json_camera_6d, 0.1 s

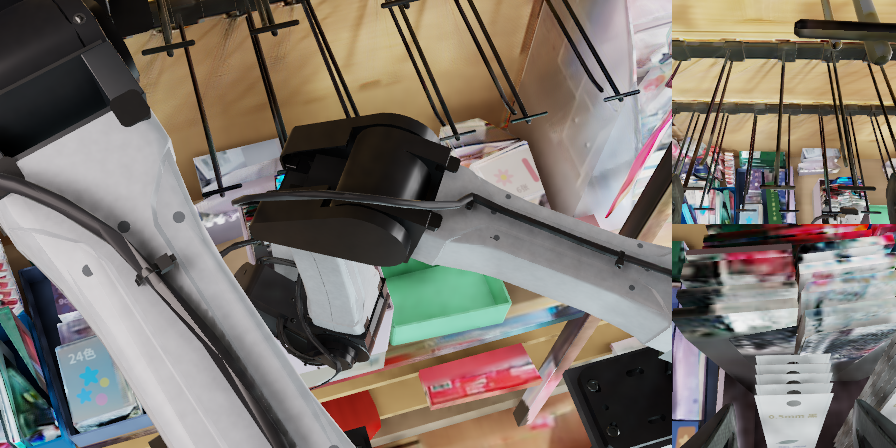R -52 61 1087, -19 -29 94, 96 -24 12, 58. L -192 -149 538, -24 -45 86, 96 -26 14, 98. Camera 1227, 0 -47 -88
{"right": {"position": [-0.052, 0.061, 1.087], "rotation": [-0.195, -0.924, -0.329, 0.963, -0.245, 0.117], "gripper": 0.058}, "left": {"position": [-0.192, -0.149, 0.538], "rotation": [-0.163, -0.852, -0.497, 0.956, -0.261, 0.135], "gripper": 0.098}}

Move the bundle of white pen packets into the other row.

{"right": {"position": [-0.053, 0.063, 1.087], "rotation": [-0.200, -0.926, -0.321, 0.961, -0.249, 0.121], "gripper": 0.059}, "left": {"position": [-0.192, -0.149, 0.538], "rotation": [-0.162, -0.852, -0.497, 0.956, -0.261, 0.135], "gripper": 0.098}}
